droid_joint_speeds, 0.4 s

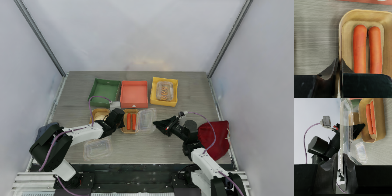R joints 10 59 15 29 -36 81, 258 -124 167, 66 72 -22, -15 -16 -98, 7. L joints -40 97 47 1 -21 -35, 330 87 41, 70 -12 -70, 1 -98 18, 3. Camera -92 -46 940, 55 -3 -83, -1 -100 3

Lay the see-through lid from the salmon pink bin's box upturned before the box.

[0.07, -0.11, 0.12, -0.24, 0.07, -0.95, 1.00, 0.01, -0.03, 0.01, -0.02, 0.01, 0.01, 0.84]
